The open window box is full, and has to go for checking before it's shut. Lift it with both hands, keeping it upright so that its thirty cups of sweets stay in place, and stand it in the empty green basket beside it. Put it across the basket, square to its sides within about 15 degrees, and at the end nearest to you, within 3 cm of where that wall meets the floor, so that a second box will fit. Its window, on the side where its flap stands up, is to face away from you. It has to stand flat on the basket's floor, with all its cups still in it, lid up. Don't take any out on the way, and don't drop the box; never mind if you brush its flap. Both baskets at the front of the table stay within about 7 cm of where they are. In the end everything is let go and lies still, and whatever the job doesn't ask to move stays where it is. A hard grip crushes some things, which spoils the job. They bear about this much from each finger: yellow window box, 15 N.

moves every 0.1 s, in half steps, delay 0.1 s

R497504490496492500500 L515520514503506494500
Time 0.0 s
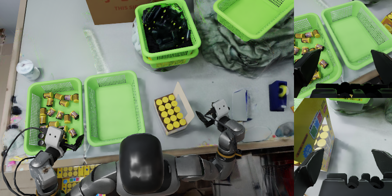C569 R562710327457558569587506549082e574708264 L432694294524561576596497472082e428689230

R496510479492484497500 L529542528508514487500
R493512471488478497500 L549560544510524483500
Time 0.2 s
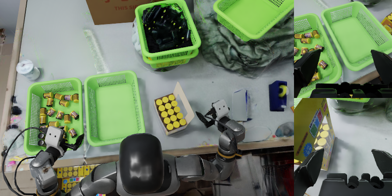C569 R563712325455560566585507552082e575708262 L432696296527557577595494471082e429692231

R492512469488474497500 L565568552508528481500e509544509
R490514469491474495489e518470466 L578564559508532481489e504538521
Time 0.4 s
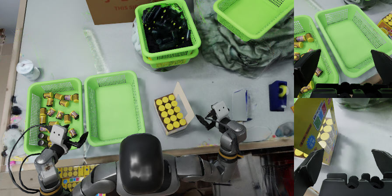C569 R562713322451563560582508557082e576706260 L437702301536553577593490464082e429697232

R490518469491474495489e516468464 L586558560510532479489
R486514468494474497481 L589550565510534483481
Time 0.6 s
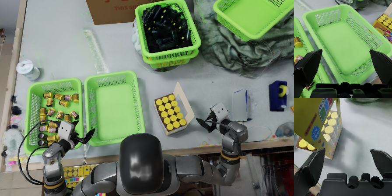C569 R562715319449567553577509563072e577704257 L444707307547548575588485455072e430700235

R485512470496474500486 L589552563508534485486
R486512466496476500478 L587550564505534491478
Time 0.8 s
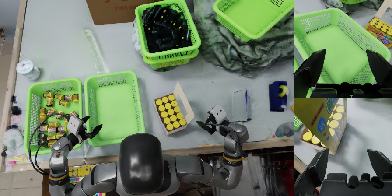C569 R561717316445568548572510568060e578702255 L451711313556543571582482446060e429704240

R484512464496476500484e506476468 L589548563505534491484
R482508462496476500476e506470466 L593548565505536494476
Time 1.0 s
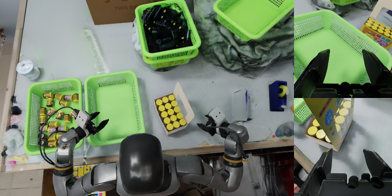C569 R559718313442570543568511573045e578700252 L459715319564539566576481437045e429706247

R479504459498476502483 L595548565504538498483
R472496465498478504475 L599544568502540502475
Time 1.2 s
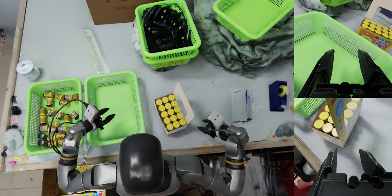C569 R558720309440571537563513577030e578698249 L467718326571537560568482429030e430709255

R468492462498478504483 L603542566502540504482
R465492470498482502485e506472481 L605534566501540508485
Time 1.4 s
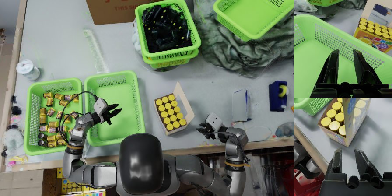C569 R555719306437571532558515580014e578697247 L476721333578536551559482422013e432710266

R462496478500486500492e506470483 L605530564501538510493
R457500491502492498491 L606522560500536514491
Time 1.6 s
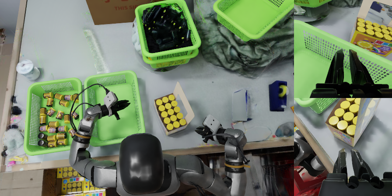C569 R553720303436572528554516582004e579695246 L485723339583538542550484415005e437710276

R454506499502494496500 L604516554502534516495
R458512499499498494500 L596512543502530518500
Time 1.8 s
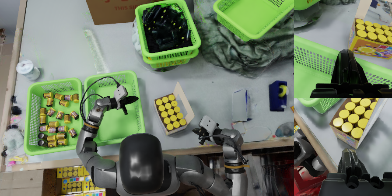C569 R549720303436572528553514584000e579694246 L495725344585541533542485410000e443709286

R464514498499498494500 L589506534502526518500
R470512497498500496500 L574500525502522518500
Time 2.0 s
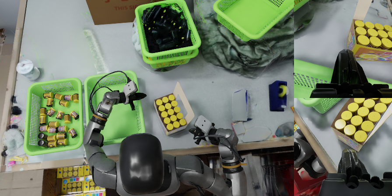C569 R546721303438573528553513584000e579695247 L503727347585546525535486407000e449706293

R476512497498500496500e506492505 L562494519502518516500
R484508496e506490503 L535492512503512508500
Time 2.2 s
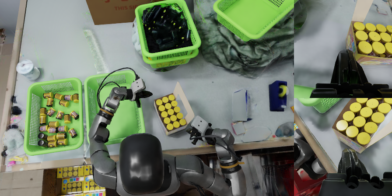C569 R544722303439574528553512584000e579694247 L509728349584551520531487406000e454704297

R492502497 L517488506506506503500
R496498500 L508484503506504501500
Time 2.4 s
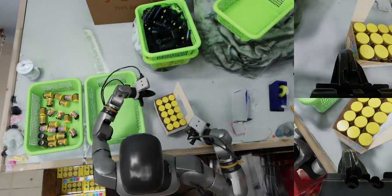C569 R543723303439575527553512584000e580694248 L510729349583553519530486406000e456703298

L512478501508506499500
L512478501508504499500
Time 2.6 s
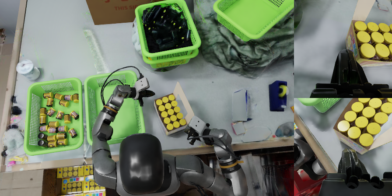C569 R543723303439575527553513584000e580694248 L510729349583553519530486406000e456703298

L512476503508504499500
L512480501506504499500
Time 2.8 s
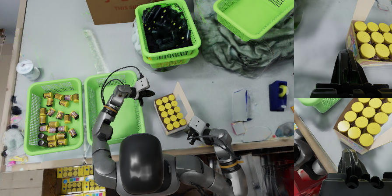C569 R542723303439575527553513584000e580694248 L511728349583552519529488405000e456702298

L506488503
L504494500
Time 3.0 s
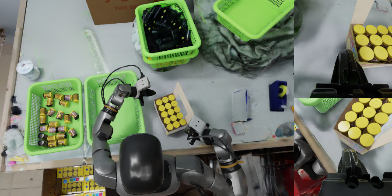C569 R542723303439574527553513584000e580694248 L511727350583552519528489405000e456702298

hold
hold
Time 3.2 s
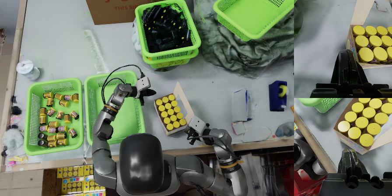C569 R542723303439574527553513584000e580694248 L511726350583552519528489405000e457702299

hold
R493524505500502496500 L504512498499502510500
R484548512499504494500 L508526497498504520500
R482556516501504492500 L507538493497506526500
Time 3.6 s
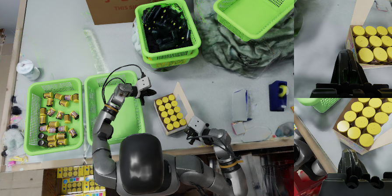C569 R541726304441575528554512583000e580695249 L513727349582555517527490404000e458701299

R482552516501504492500 L501542490497506528500
R486540517503504492500 L500538486497506526500
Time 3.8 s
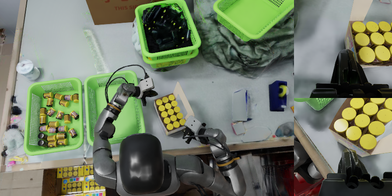C569 R540730305443576529555510583000e579696250 L513730349577561515526492404000e459700300

R488532519505504494500 L502532484495508522500
R501518528505506493500 L492522479494504519500
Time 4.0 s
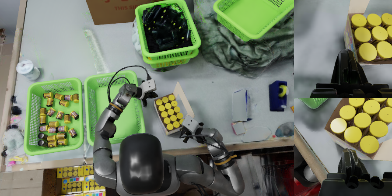C569 R538733307444577531556508583000e579698252 L513733347573567513524493403000e460700300

R514508540505508493500 L487512476494502515500
R526500555507508491500 L479506471494500515500
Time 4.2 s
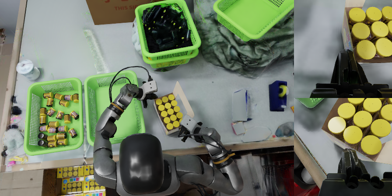C569 R539734309446578532557507582000e579699254 L511734347569571514525494403000e459699300

R529500562507508491500e509490543 L477506469494498513500
R530500572509508491500e508490551 L482508466493498511500
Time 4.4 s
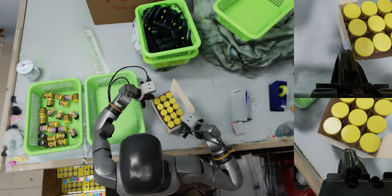C569 R542734314450580534560504580000e580698258 L508734346565574515528496404000e457699300

R526498575509506495500 L486506466491496509500
R519498581510502503500 L493504469489498505500
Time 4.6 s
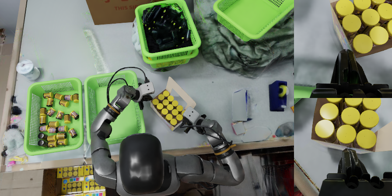C569 R545734321453580537562501578000e581697263 L506734344561577516530496405000e455699299

R517498582511500505500 L500504468490498501500
R513498578513498510500 L508504469490500497500
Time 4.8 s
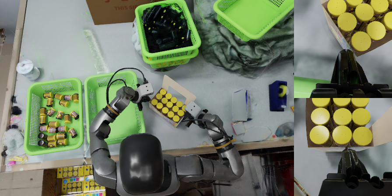C569 R547734328453579539563499577000e580698267 L504734343559579517532496406000e454699299

R508498571515498510500 L516502470491502495500
R512494534509498511500 L502490484494500497500
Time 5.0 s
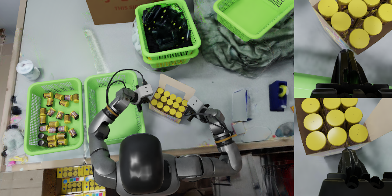C569 R549734334452576543564498577000e580698270 L504734341559579516534494406000e454700298

R517488496503500508500 L484480498496498498500
R512458465499500512521 L488464497494500495521
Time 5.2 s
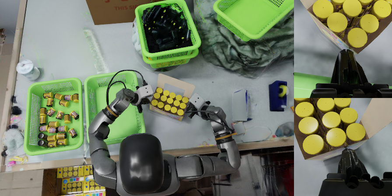C569 R550735334449575542564500577000e580698269 L504733340559579514533492406000e453699299

R507428459496502516521 L492452499495500493521
R483426470494502513540 L507462493493504493540
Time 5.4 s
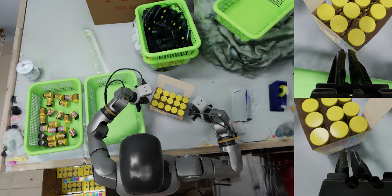C569 R552731330447574541565505576018e581696267 L503729340560579514533492406018e452697299

R467440486491506507540 L515474492491508493540
R462472496490506499538 L517486494493508493538
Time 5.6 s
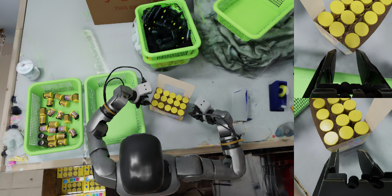C569 R549725328445573540565508575049e582695267 L504726340562578511530489405049e453696300

R468500496489508495520 L515492496493506495520
R482512496493506495508 L508496497496504498508
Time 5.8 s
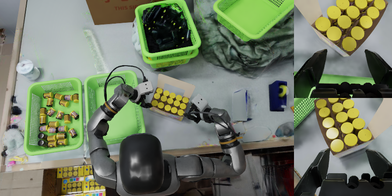C569 R546724328447575539567509573068e581695269 L506725339563577508528487405067e454695301

R491508495 L504498500
hold
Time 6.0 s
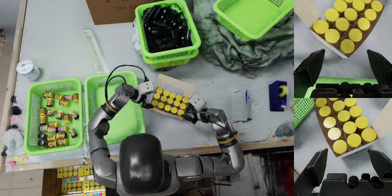C569 R545725327448577538568510572069e581695270 L506725339563577507527487404069e454694301

hold
R500498504
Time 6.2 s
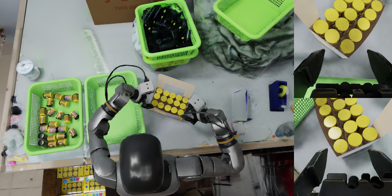C569 R545725327448577538568510572069e581695270 L506725339563577507527487405069e454694301

R500498504
R500498504
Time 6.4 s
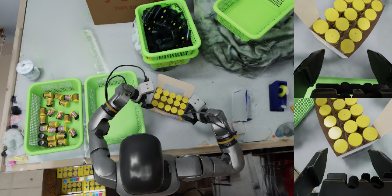C569 R545725327448577538568510572069e581695270 L506725339563577507527487405069e454694301

R500498504
hold
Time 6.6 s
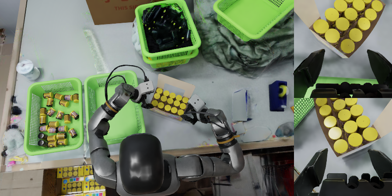C569 R545725327448577538568510572069e581695270 L506725339564577507527487405069e454694301

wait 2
R496516496498508504500 L504520502500500502500
R493534491493518507500 L509542505501500506500
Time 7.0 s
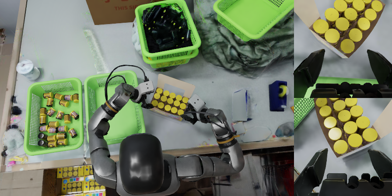C569 R545726328448576539569511572069e581697269 L507725339564577507527486405069e455695301

R489542489493516505500 L511552505503502506500
R487536492496510502500 L509552505503500508500
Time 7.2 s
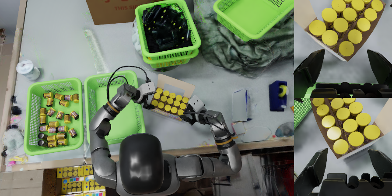C569 R544729327449575541574514566069e579700268 L509729339563577506525486404069e456696301

R484526496 L508536503
R484518500 L508526499500500504500
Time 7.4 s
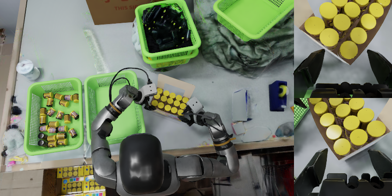C569 R542732327449575541574515565069e578702268 L510732339562578506526488404069e457697301

R482500500502496502500 L515508492498506500500
R478488497502494504500 L522496484498510498500
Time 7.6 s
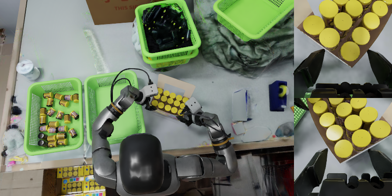C569 R542733328450576542575514565069e578703269 L510733340562578507526487404069e458698301

R472480497503492506500 L527488479498512496500
R468476498505490509500 L533482476499514492500
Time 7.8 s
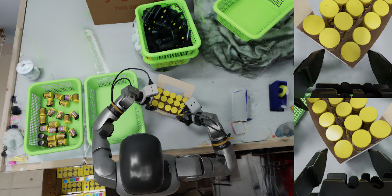C569 R542733327450576541575514564070e578703269 L510733340561579506526487404069e458698301

R468470500507488511500 L533476478499516492500
R469464505509486513500 L533470478499516492500
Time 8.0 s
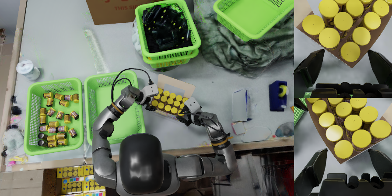C569 R542732327451577541576514564070e578703270 L510733339561579506526487404070e458697301

R469456505507484513500 L531460479499518492500
R470452503507484513500 L529458477499518492500
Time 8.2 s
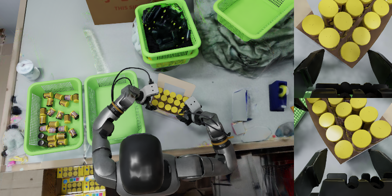C569 R542730328450576541575514565071e578702271 L510731340560579506526488404070e459696302

R470448503507484513500 L529454477499518492500
R470448501505484513500 L529454477497518492500
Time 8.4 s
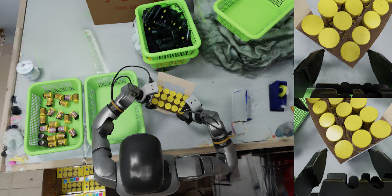C569 R541727328449576541574514566071e578701272 L510728340560580507526489404070e458694302

R472458501505486513500 L529464477497516492500
R472472499505488513500 L531476475497516490500
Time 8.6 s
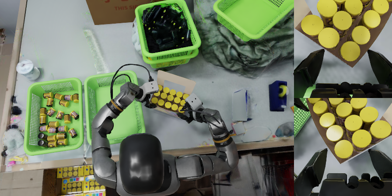C569 R542725329449575541574514566071e579700273 L510725341560580507525489404070e458693303

R470480495505488513500 L531484473497516490500
R470482497505488511500 L531484473497516490500
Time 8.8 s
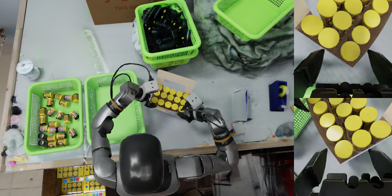C569 R541724329448575541574514566071e579699273 L510725341560580506525489404070e458692303

R470482497505488511500 L531486473497516490500
R470482497505488511500 L531486473497516490500
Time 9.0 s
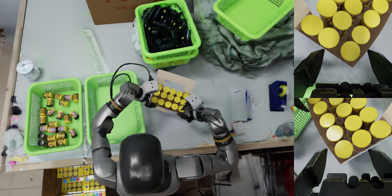C569 R541724329448575541574514566071e579699273 L509725340560580506525489404070e458692303

R470482497505488511500 L531486475497516490500
R470482497505488511500 L531486475497516490500
R466456502507484513500 L521460476497516492500
R459430507508482515500 L509432477497514492500
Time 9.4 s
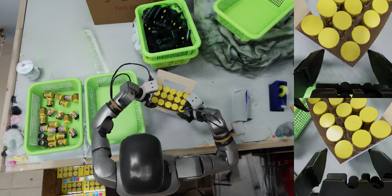C569 R541723329448575541573515567071e579699275 L509724340560580506525488404070e458691303

R449404508510478521500 L493406473499510490500
R441398505507474523500 L486402468497508490500
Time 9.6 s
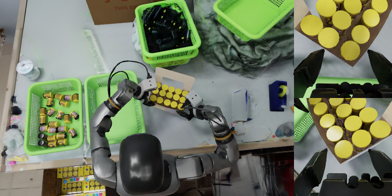C569 R539716331445572541571514569071e578696279 L506717341560580508527489404070e456688303

R432398500505470527500 L474402463497504488500
R424402497503468527500e492450549 L466402462495500487500
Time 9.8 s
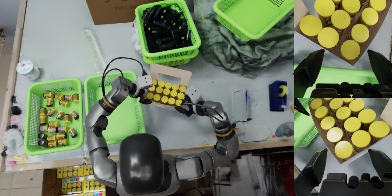C569 R535707333439568541566515574071e578693284 L501709340561579510530489405070e452684302

R409418489499464528500e484460551 L451414456495494487500
R397430488499462530500 L441424453497490488500
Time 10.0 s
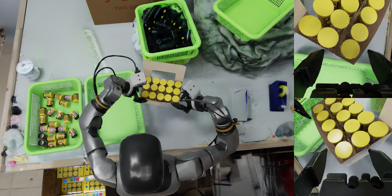C569 R529699334433565537560518578071e576690288 L495702338562577513535487407070e447680300

R381448482499462528500 L427446449498486484500
R378464478497464522500 L428462447500488482500
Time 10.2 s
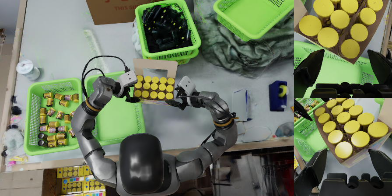C569 R520694335425559531552521583071e572689294 L486697336562576519544487411070e440679296

R379480464494464515500e443502554 L426478439500490482500e426504427
R382484456495464511500e449496544 L429480435502492482500e429502413
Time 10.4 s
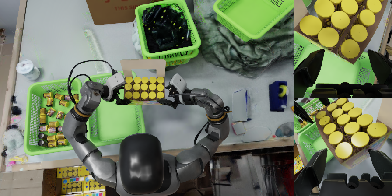C569 R511693334421556525544523587071e568689299 L476696332563574524551484416070e433679289

R388490441497464508500 L436486424502492484500
R393492435497466506500 L440490423504490486500
